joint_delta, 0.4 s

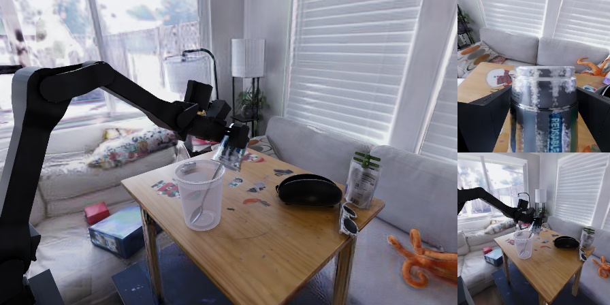R joints 8 116 80 11 9 -1, 583 51 143, 90 -4 -43, 0 -100 9, 70. Camera 60 -449 402, 64 66 -39, 71 -70 -1

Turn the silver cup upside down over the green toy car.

R574551427755458503497
